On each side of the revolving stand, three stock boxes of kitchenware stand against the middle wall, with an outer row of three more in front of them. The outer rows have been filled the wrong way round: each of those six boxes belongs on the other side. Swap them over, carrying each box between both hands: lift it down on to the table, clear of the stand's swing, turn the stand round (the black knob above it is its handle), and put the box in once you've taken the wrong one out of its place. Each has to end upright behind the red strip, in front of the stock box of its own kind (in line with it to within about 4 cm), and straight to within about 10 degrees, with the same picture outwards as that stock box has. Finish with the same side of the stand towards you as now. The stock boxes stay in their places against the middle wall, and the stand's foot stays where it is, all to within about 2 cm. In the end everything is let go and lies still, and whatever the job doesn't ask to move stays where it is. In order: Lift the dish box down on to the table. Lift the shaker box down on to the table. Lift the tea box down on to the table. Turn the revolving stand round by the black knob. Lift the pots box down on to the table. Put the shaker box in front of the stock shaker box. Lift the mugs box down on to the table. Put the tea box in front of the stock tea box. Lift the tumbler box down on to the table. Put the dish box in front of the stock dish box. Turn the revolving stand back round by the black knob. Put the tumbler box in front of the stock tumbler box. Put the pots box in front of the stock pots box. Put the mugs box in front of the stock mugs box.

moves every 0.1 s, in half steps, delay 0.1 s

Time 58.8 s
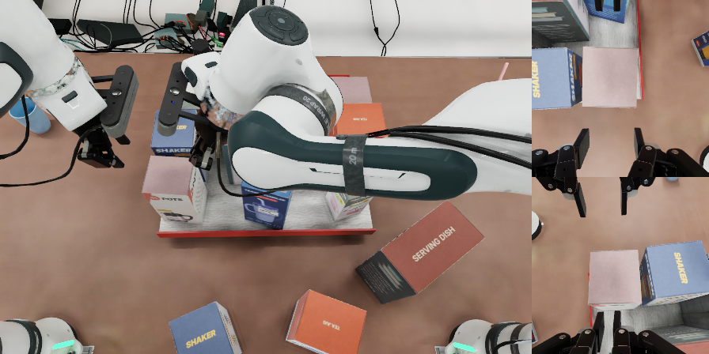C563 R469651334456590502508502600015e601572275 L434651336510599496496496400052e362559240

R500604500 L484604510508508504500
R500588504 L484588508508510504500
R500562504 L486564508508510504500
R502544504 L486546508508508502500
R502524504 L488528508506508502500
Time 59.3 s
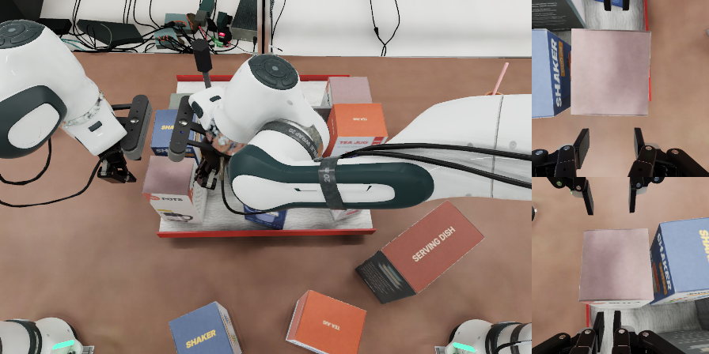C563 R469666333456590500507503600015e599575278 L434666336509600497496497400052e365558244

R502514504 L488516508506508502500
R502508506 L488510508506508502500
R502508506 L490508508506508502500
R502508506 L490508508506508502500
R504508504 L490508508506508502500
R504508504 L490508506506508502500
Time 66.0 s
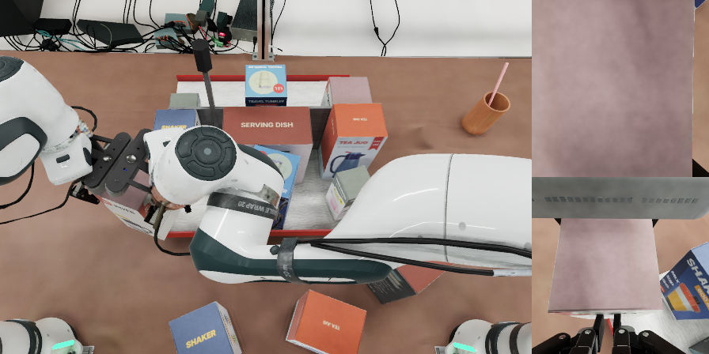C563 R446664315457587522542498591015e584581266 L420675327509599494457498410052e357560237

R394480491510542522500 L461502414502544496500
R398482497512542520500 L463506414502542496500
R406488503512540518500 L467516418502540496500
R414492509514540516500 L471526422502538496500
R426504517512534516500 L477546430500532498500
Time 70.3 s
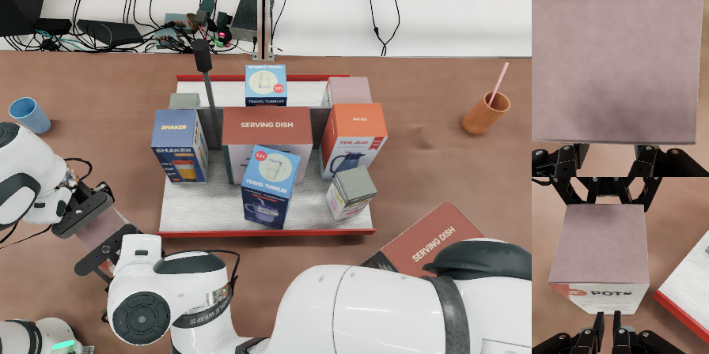C563 R430692292461584538571501571015e566599251 L402703320506600493428500430052e358559245

R498506502
R498504502
hold
hold
hold
hold
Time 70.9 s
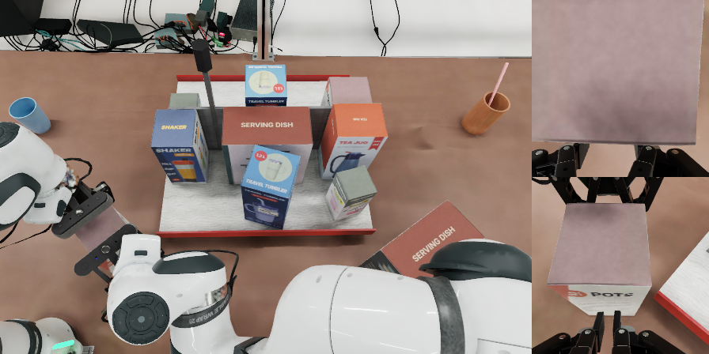C563 R430693292461584539571501571015e566600251 L402703320506600493429500430052e357559244

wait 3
R502482498 L502482500
R502466498 L502464500
R504434498 L502434498
R506406498 L500406498
R518380492500496496500 L506378492500498500500
R528366484498492496500 L510360484502494500500
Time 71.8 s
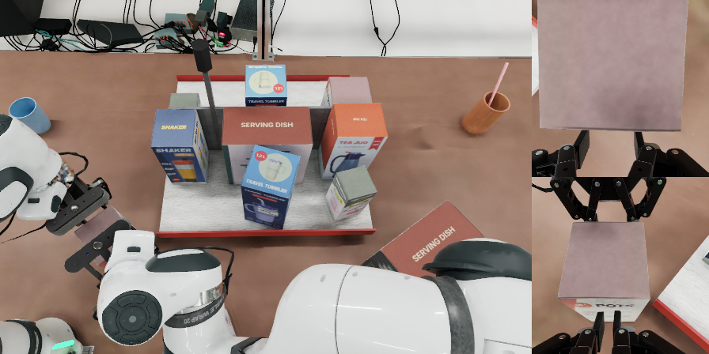C563 R428683294460582541571500570015e568597251 L402694320506600493429499430052e352562236

R554370465494478494500 L532354452502480500500
R578382449492466494500 L551354423502468500500
R613416433490450490500 L581370385500454498500
R643444421488440490500 L605384357500444496500
R661472410488430490500 L618414339498438494500
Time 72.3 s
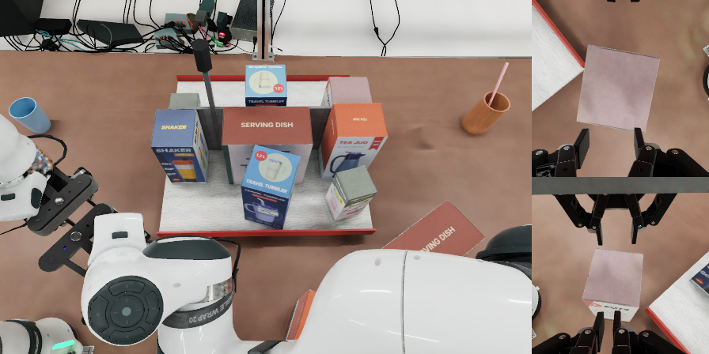C563 R434662289455583532556498583015e579583252 L411668308505600497447500415052e340571216

R675490406490426492500 L626444327498436494500
R681506404492426492500 L626480321496434494500
R681514406496426494500 L624504321496434494500
R679532410498426494500 L622532321494432496500
R675546414500428494500 L622550323494432496500
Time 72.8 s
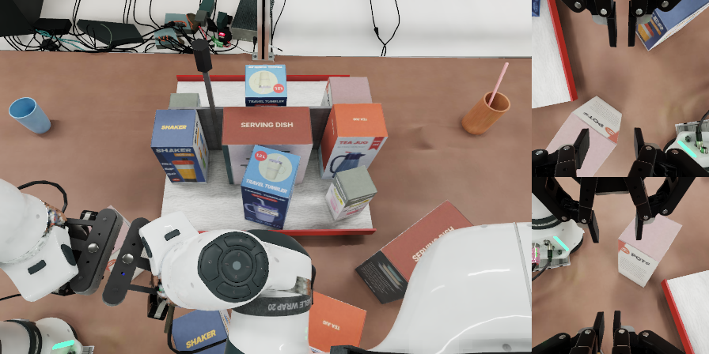C563 R459662274451587504511501599015e598568253 L433662278507600502490503400052e334581204

R671560422502430496500 L620566329494434496500
R663570428504432496500 L620576335494438496500
R645566441506442498500 L609576351490446496500
R628558451506452498500 L599574365488456498500
R598538467506468500500 L577554393484472500500
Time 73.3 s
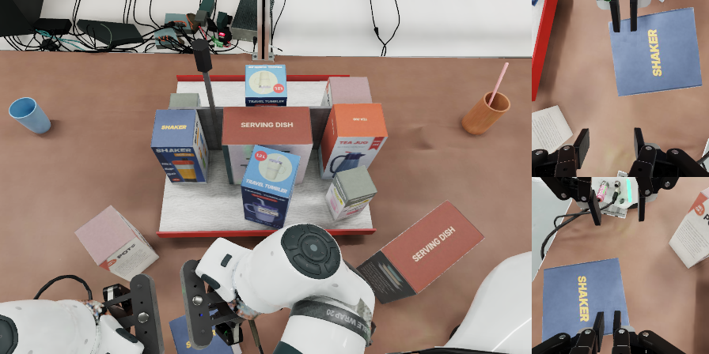C563 R482675260457589484468502595015e610562250 L451673254509599511532507406052e335582202

R572520479504480500500 L561536415482484502500
R550504490502492502500 L545520436480494502500
R542500494 L536512452482498500500
R536498496 L530508458482500500500
R534494498 L526508460484502498500
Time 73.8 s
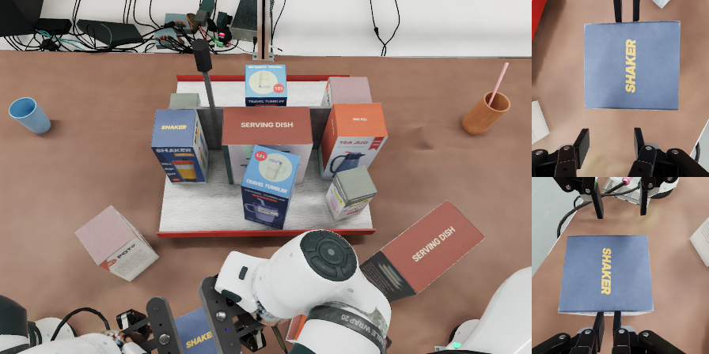C563 R487678258459589481460501592015e612561248 L455677249507599510540506409052e341578203

R532494498 L524508460484502498500
R532494498 L524508460486502498500
R530494500 L522508466488504500500
R522494502 L516506476490504502500
R512494502 L510506486494504502500
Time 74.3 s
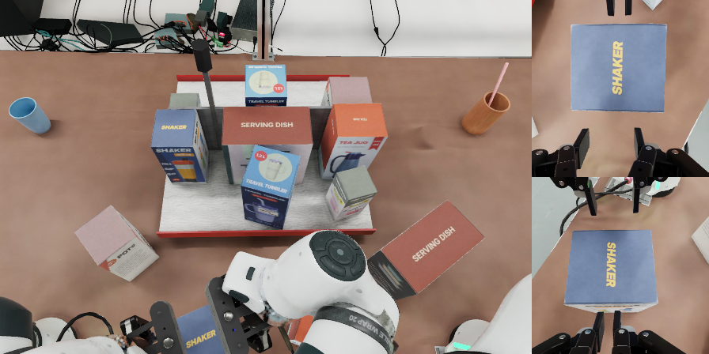C563 R491678258458589481460501592015e615560247 L458677244508600505540501409052e342577204

L504504496
R496502500
R492504500 L498498504
R492504500 L496496506
R492504500 L496496504
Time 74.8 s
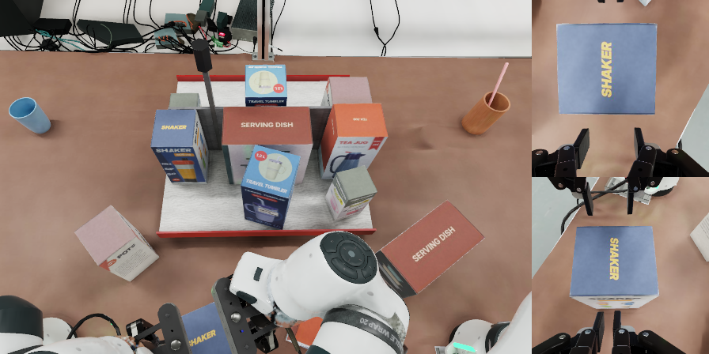C563 R492677258458589482461500592015e617560246 L459678243507600503539500408052e345574206

R492504500 L496496504
R492506500 L496496504
R492506500 L496496504
R492506500 L496496504
R492506500 L496496504
R488524500 L494526508
R482540500498500502500 L492558510
R480562498 L490602512
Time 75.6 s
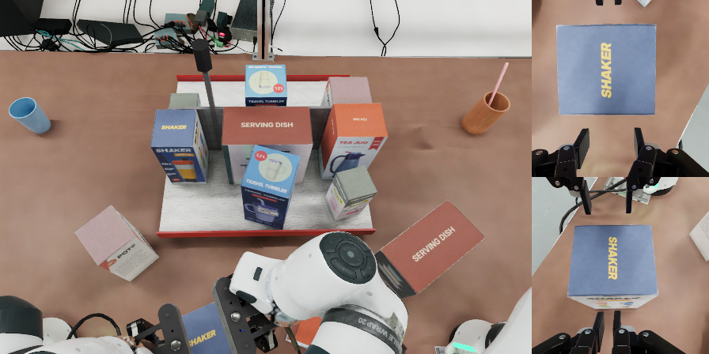C563 R491679258457589482461500592015e614560247 L459679243508600503539500408052e346574206

R482580498496498504500 L488636510502500500500
R480576494 L496636506
R476564492 L504622498494502506500
R468536488498500502500 L516582492490502506500
R464512486496500504500 L524550488488502504500
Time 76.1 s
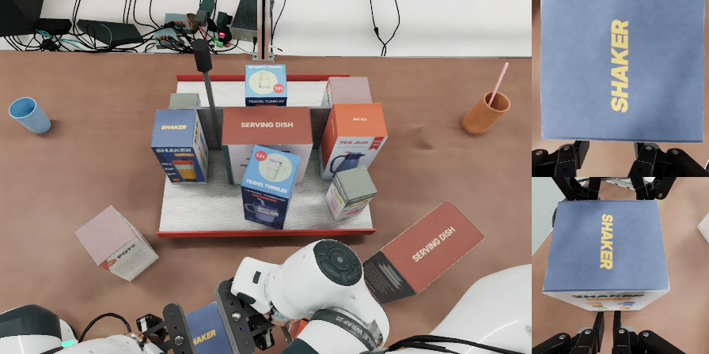C563 R490692258457588481461500592015e606563251 L458698248510599509539504408052e355570208

R460492480496500508500 L534520488490502500500e564472533
R458480478496498510500 L542500490494502496500e542484520
R458476476496498510500 L546488492496502492500
R450470470494496512500 L554480495498500488500
R450464470494496512500 L554474495498500488500
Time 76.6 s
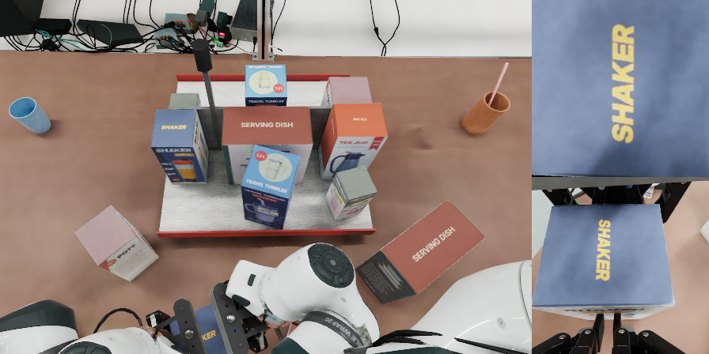C563 R487693257454586479461501592015e603565252 L460700249510599507539502408052e363566211

R452460470496496512500 L556468499500500486500
R454444472496496512500 L556452501502502486500
R458426474496496514500 L556434505504502484500
R452406482492498518500 L554414511504502484500
R446388493492498520500 L552396519504504484500e444534461
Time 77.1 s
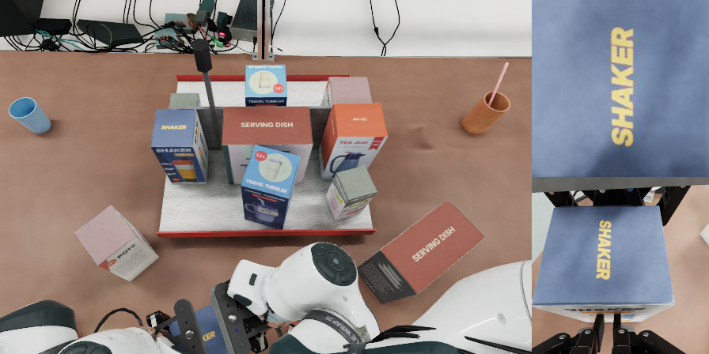C563 R487692257452585479461501592015e605564252 L460699249509599506539502408052e361568209

R440368511488500524500 L548378542504506484500
R434354525486502526500 L545364562506508486500
R427350553488506526500 L539358586504510488500
R423350575490508522500 L533358604504514488500
R415366601490512520500 L535376626502516490500
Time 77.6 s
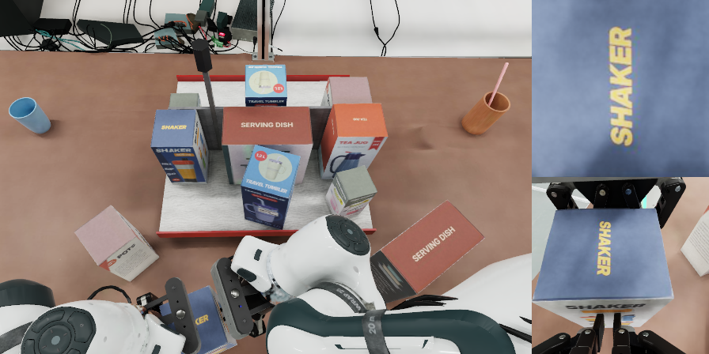C563 R484677266444580477464502593015e610562252 L457684259509600503536500407052e354572204

R409382621492514516500 L537394642498520492500
R407402637494516514500 L538414660500522492500
R403416645496518512500 L538430670500522490500
R397438649496520510500 L534452674500524492500
R393456651496520508500 L530470674498526494500
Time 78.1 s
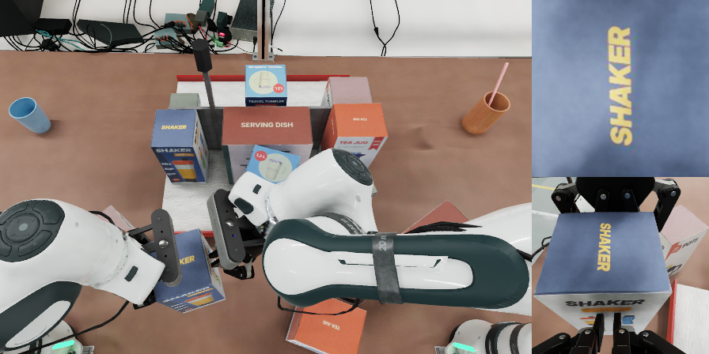C563 R478664292438576482474501597015e610563257 L451671287511599504525502403052e360570206

R387470647496522506500 L524486674498526496500
R383478645496522504500 L522494674498528496500
R381482639498522504500e419566585 L516500666496528496500
R381484633498522502500e419572579 L512504658496528496500
R385490619498522500500 L511512640496524496500
